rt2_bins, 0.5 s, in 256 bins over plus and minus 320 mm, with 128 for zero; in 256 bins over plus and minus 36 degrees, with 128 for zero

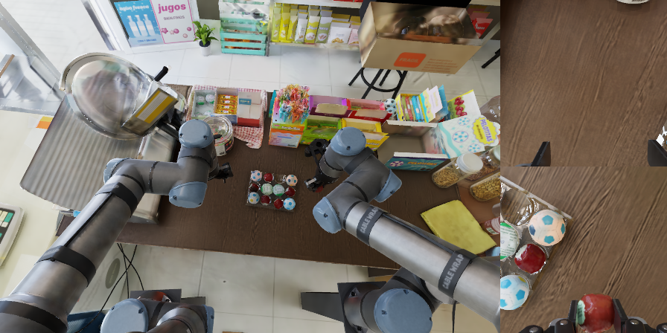R 391 -215 86, 0 0 -100, 36 -93 0, 34. L 395 155 125, 0 0 -100, 23 -97 0, 88. Camera 67 48 939, 43 -3 -90, -3 -100 2

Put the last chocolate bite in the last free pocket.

0 142 153 128 127 127 183 202 128 128 128 128 128 128 0
